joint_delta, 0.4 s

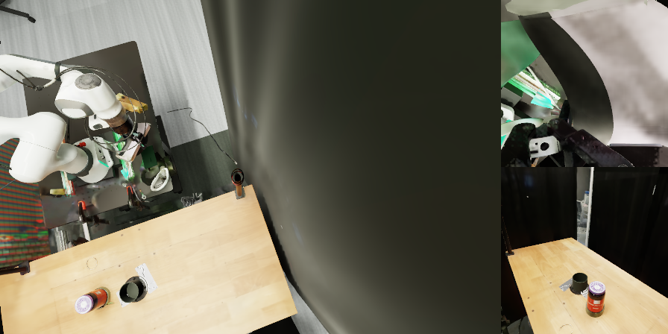R joints 59 -56 48 -171 26 122 120, 10 278 216, 26 -1 -97, 67 72 17, 82. Camera 492 629 1258, -23 7 -97, 28 96 0

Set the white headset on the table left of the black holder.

R497467484517482460497462
